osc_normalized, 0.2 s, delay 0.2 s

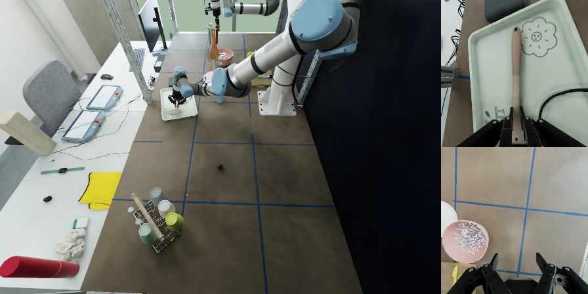R 456 -757 221, -10 1 -100, 9 -100 -2, 88. L 756 58 23, 27 -7 -96, -96 -5 -27, 17. Camera 388 1139 999, 2 -58 -81, -100 -2 -1

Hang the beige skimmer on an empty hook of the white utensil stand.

[0.041, 0.045, 0.040, -0.008, -0.017, -0.033, -1.00, -0.004, -0.002, 0.029, 0.000, 0.000, 0.000, 1.00]
